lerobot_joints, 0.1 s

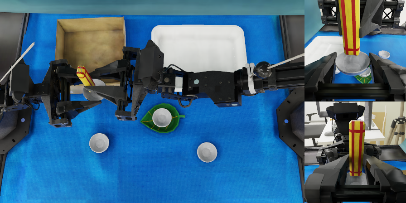R joints -3 15 15 -1 -28 2, 32 135 261, 6 100 -3, 100 -6 -1, 21. L joints 5 -24 75 -1 -51 1, 31 138 210, 11 -99 0, -99 -11 0, 53. Camera -167 5 798, 28 0 -96, 2 -100 0
{"right_j1.pos": -3.2, "right_j2.pos": 15.0, "right_j3.pos": 15.2, "right_j4.pos": -0.8, "right_j5.pos": -27.9, "right_j6.pos": 1.6, "right_grip.pos": 29, "left_j1.pos": 5.0, "left_j2.pos": -24.4, "left_j3.pos": 75.0, "left_j4.pos": -1.2, "left_j5.pos": -50.8, "left_j6.pos": 0.6, "left_grip.pos": 76}

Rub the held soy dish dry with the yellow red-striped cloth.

{"right_j1.pos": -3.1, "right_j2.pos": 16.1, "right_j3.pos": 16.3, "right_j4.pos": -0.8, "right_j5.pos": -30.1, "right_j6.pos": 1.6, "right_grip.pos": 0, "left_j1.pos": 5.0, "left_j2.pos": -24.4, "left_j3.pos": 75.0, "left_j4.pos": -1.2, "left_j5.pos": -50.8, "left_j6.pos": 0.6, "left_grip.pos": 18}
